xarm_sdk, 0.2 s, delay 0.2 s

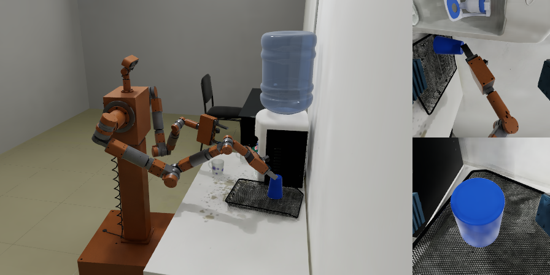R 783 -244 138, 74 20 -64, 26 -97 -1, 88. L 533 -14 236, 87 -47 -13, 16 1 99, 88. Base. Camera 642 -1913 922, -10 93 -34, 99 11 0
right.set_servo_cartesian([782.5, -243.7, 138.4, -179.5, -50.3, 14.5])
right.set_gripper_position(846)
left.set_servo_cartesian([533.4, -14.4, 236.1, 97.7, 4.9, 62.6])
left.set_gripper_position(846)
base.move(0.0, 0.0, 0.0)

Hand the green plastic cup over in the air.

right.set_servo_cartesian([782.8, -243.7, 139.0, -179.5, -50.3, 14.5])
right.set_gripper_position(847)
left.set_servo_cartesian([541.6, -15.0, 222.6, 99.8, 0.6, 63.8])
left.set_gripper_position(850)
base.move(-0.2, -0.1, 0.0)
